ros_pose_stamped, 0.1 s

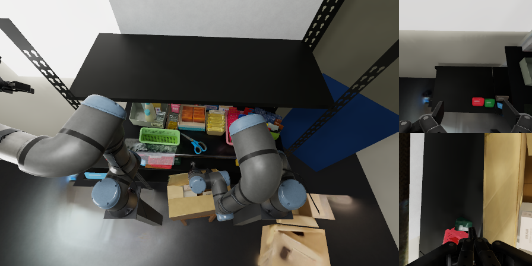R 212 35 -89, 54 9 -84, -83 -13 -55, 0. L 377 765 414, 48 0 -88, 0 -100 0, 88. Camera -174 17 1015, 51 -2 -86, 0 -100 2
right_pose: {position: {x: 0.2120, y: 0.0353, z: -0.0892}, orientation: {x: -0.729, y: 0.622, z: -0.186, w: 0.217}}
right_gripper: {position: 0.0000}
left_pose: {position: {x: 0.3773, y: 0.7647, z: 0.4141}, orientation: {x: 0.969, y: 0.001, z: 0.247, w: 0.001}}
left_gripper: {position: 0.0876}

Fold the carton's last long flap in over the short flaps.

right_pose: {position: {x: 0.1886, y: 0.0309, z: -0.0851}, orientation: {x: -0.729, y: 0.622, z: -0.186, w: 0.217}}
